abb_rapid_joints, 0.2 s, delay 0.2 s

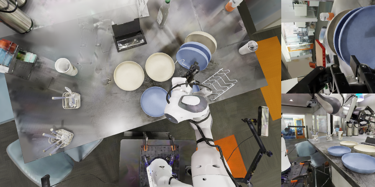R joints 4 2 -12 -124 -124 155 45, 678 -126 268, 81 -48 -34, -28 19 -94, 28. Camera 450 206 988, 10 -6 -99, 2 -100 6
MoveAbsJ [3.7,1.6,-11.8,-124.4,-124.5,154.7,45.3], vmax, fine, tool0;
g_MoveTo 28.0;

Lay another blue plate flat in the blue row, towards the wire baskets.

MoveAbsJ [2.7,4.1,-12.0,-122.4,-128.2,156.0,48.1], vmax, fine, tool0;
g_MoveTo 27.9;
